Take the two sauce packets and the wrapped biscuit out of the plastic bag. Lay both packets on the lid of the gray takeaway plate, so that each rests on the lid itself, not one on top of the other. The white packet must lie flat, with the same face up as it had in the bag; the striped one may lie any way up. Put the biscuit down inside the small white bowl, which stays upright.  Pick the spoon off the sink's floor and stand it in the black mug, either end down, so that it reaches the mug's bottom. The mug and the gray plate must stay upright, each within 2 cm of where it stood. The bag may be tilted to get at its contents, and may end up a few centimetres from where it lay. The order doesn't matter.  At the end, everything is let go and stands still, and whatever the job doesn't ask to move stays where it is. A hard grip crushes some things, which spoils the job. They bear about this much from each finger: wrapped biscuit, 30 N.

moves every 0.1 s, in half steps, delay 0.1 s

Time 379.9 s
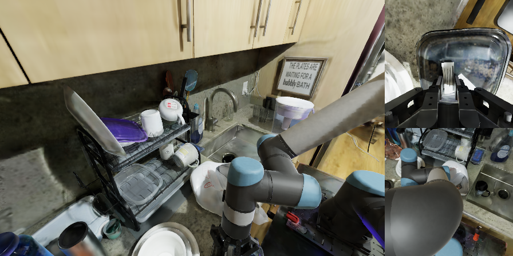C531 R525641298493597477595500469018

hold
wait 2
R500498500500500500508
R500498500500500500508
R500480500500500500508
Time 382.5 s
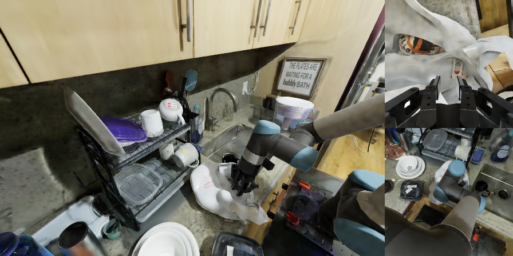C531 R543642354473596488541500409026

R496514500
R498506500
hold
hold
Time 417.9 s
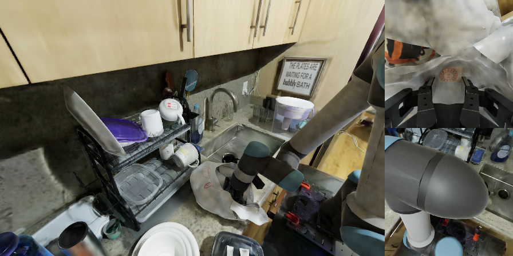C531 R535660352470595492526500404040

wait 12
R502498498
R504494498
R506492499500502502500
R508490497498502504500
R508490499
R506490499
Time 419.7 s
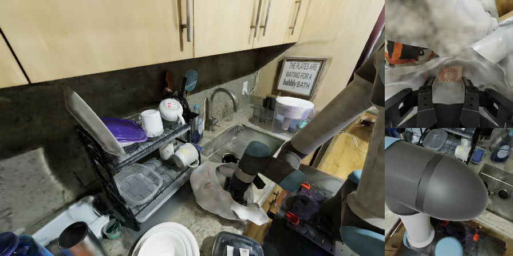C531 R535659352470595492526500403040

R504492498
R502494500
R502496500
hold
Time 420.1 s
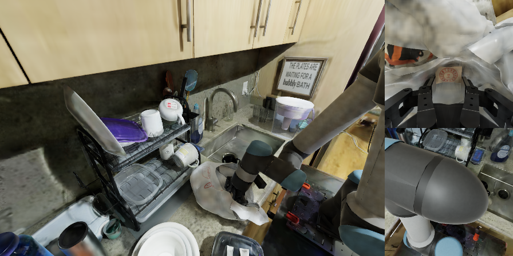C531 R536659352469595491525499403040

hold
R502492498500500504500
R504486496
R507476495
R507466495
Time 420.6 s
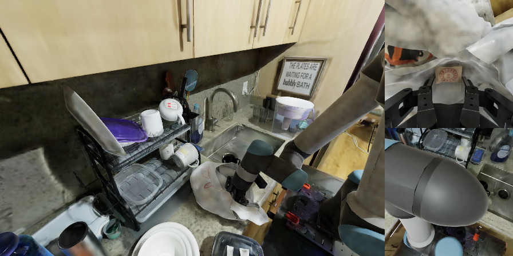C531 R536658352468594491525499403040

R509458495
R510452497
R514450498502502498500
R516448500
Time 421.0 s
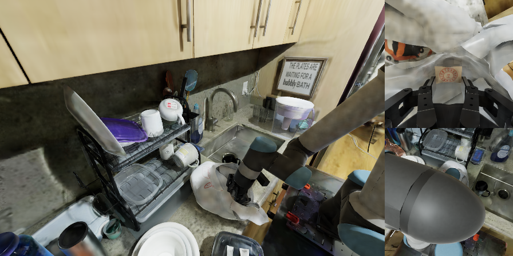C531 R537653351467594491525499403040

R516436502502502496500
R515422506
R515400506502502496500
R517382506
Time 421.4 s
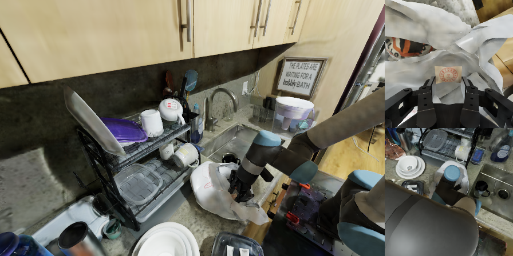C531 R539646351468595491525500403040

R492374485
R464374466
R424400437
R393426416
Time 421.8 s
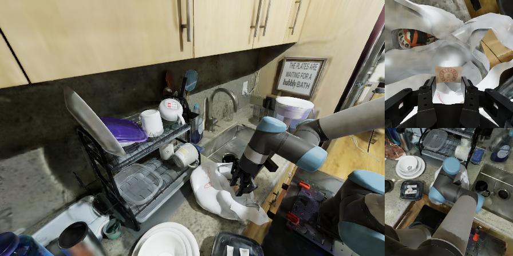C531 R539632350469595492524500403040

R370454399
R357474389
R350490385500498500500
R346500382
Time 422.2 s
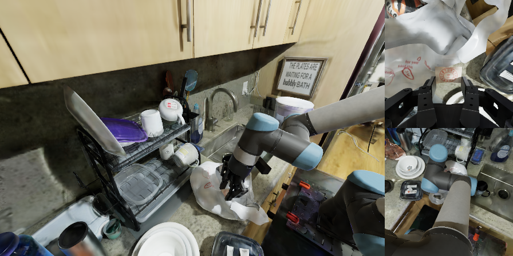C531 R525625339470595492524500403040

R344508380
R344512380
R342516380
R342518380
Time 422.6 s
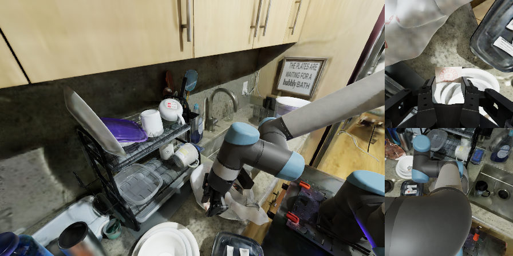C531 R507626325470595492525500403040

R342520380502498500500
R344520380
R352538385
R359556390
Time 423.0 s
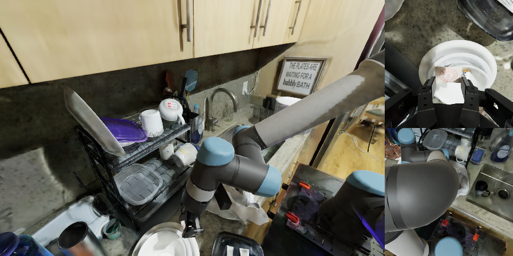C531 R489628311470595492525500403040

R389586411
R417610434
R446616458
R469616474
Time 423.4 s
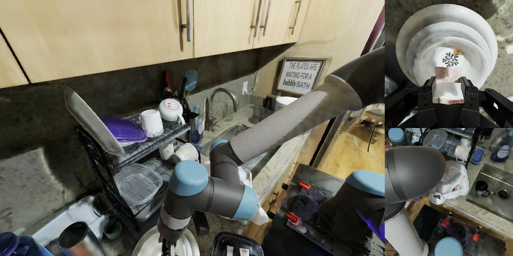C531 R475636301470595492526500403040

R481602486
R489586491
R495562493
R498542496
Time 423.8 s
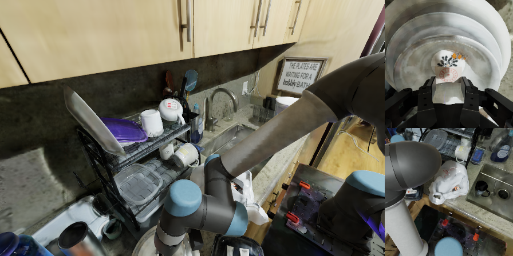C531 R472648299470595492526500403040

R500526496
R500516496
R500510496
R500504496
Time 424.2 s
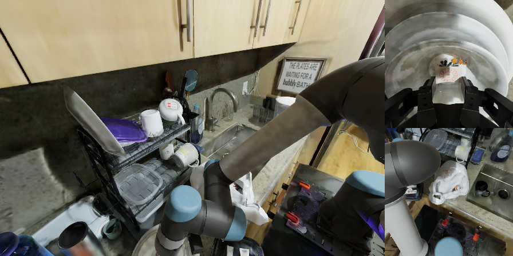C531 R472652298470595492526500403040

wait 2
R500496500
R500496502
R500496502
R500496502
R498494502
R498494502
R498496502
R498496502
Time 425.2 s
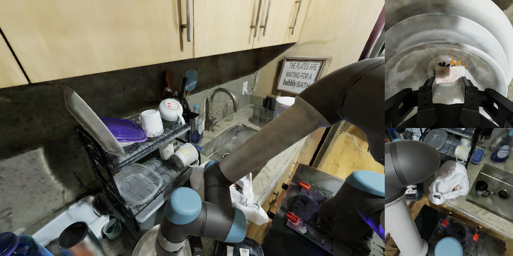C531 R472653298470595492526500403040

R498496502
hold
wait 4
R500500500498500500507
R500500500500500500507
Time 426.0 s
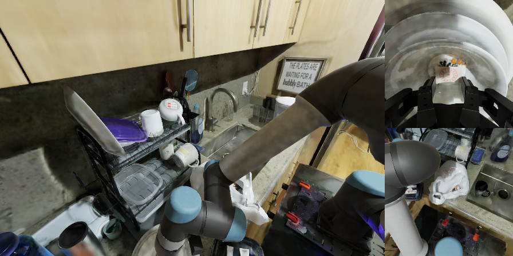C531 R472652298470595492526500403040

R500484500500500500507
R500468500500500500507
R500440500
R500416500
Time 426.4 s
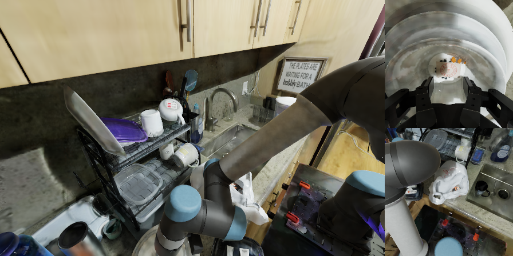C531 R472651298470595492526500403047

R500392500
R502372500
R502360500
R502352500
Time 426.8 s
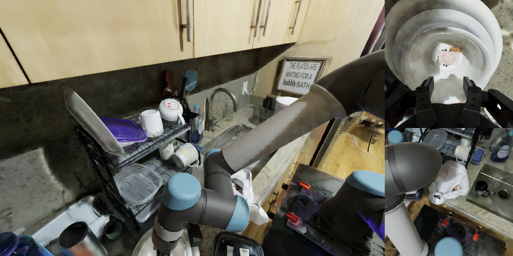C531 R472639298470595492526500403047

R502386500
R502422500
R502456500
R502478500
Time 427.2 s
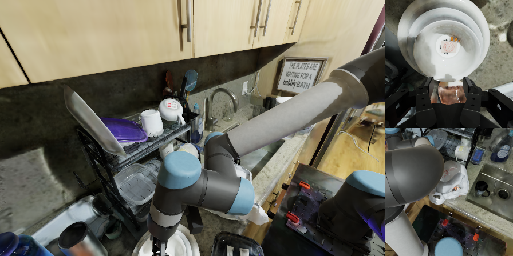C531 R472624298470595492526500403047

R500492500
hold
R500506500
R500508500
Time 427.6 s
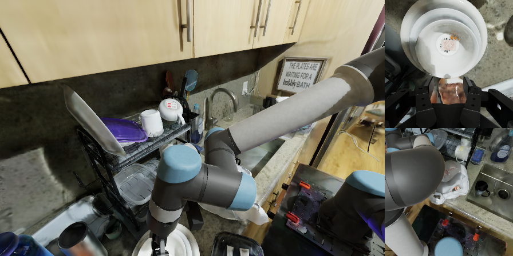C531 R472621298470595492526500403047

R500510500
R500510500
R500510500
R502508500
R502506500
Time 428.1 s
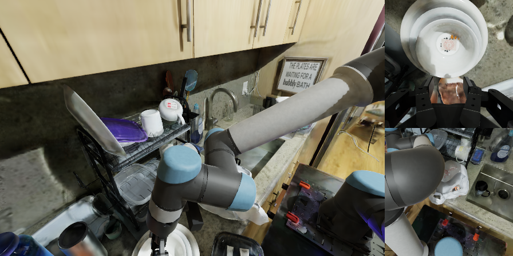C531 R472622298470595492526500403047

R502504500
hold
hold
hold
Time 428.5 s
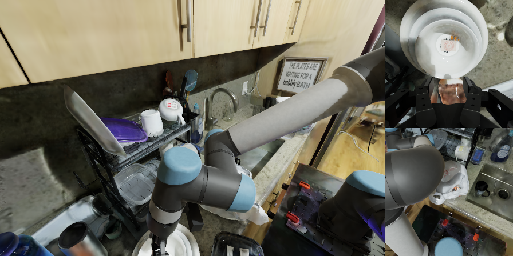C531 R472622298470595492526500403047

hold
hold
hold
hold
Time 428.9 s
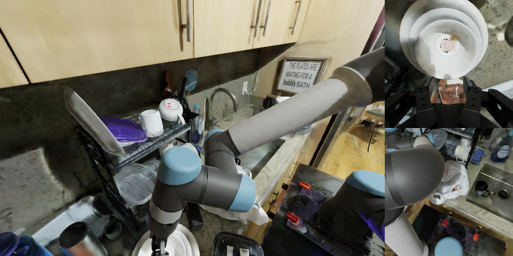C531 R472623298470595492526500403047

hold
hold
hold
hold
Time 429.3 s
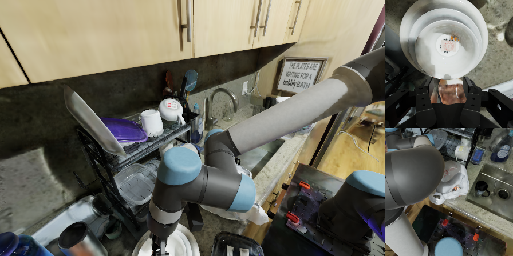C531 R472623298470595492526500403047

hold
hold
hold
hold
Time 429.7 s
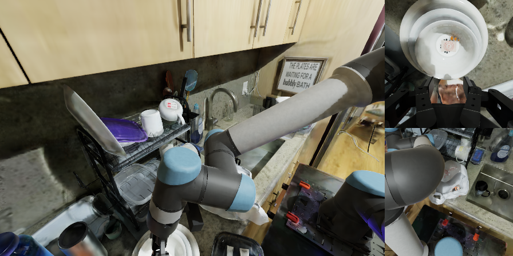C531 R472623298470595492526500403047

done
